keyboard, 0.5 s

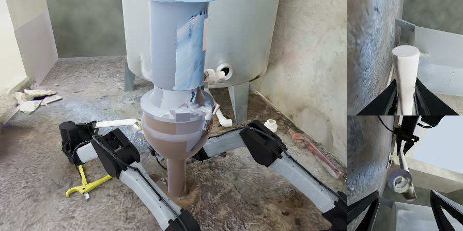R -104 606 927, -92 -5 38, -7 -95 -30, 87. L -338 620 994, 26 2 96, -17 -98 7, 25. Camera 748, 0 50 87, 100 0 0

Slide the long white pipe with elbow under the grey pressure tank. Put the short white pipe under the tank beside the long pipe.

R> a31 r1 w14 l1 L> d1 f2 w1 x25
